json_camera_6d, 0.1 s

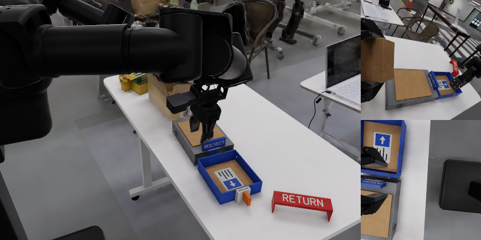R 60 44 1026, -13 76 64, -50 -60 62, 49. L -19 -167 1212, 77 64 5, -64 76 9, 67. Camera 761, 0 -83 -56
{"right": {"position": [0.060, 0.044, 1.026], "rotation": [-0.857, 0.238, -0.457, -0.499, -0.603, 0.622], "gripper": 0.049}, "left": {"position": [-0.019, -0.167, 1.212], "rotation": [-0.018, 0.103, -0.995, -0.642, 0.761, 0.090], "gripper": 0.067}}

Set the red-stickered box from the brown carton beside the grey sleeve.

{"right": {"position": [0.059, 0.040, 1.030], "rotation": [-0.916, 0.106, -0.387, -0.355, -0.666, 0.656], "gripper": 0.053}, "left": {"position": [-0.017, -0.148, 1.192], "rotation": [-0.119, 0.048, -0.992, -0.555, 0.825, 0.107], "gripper": 0.048}}
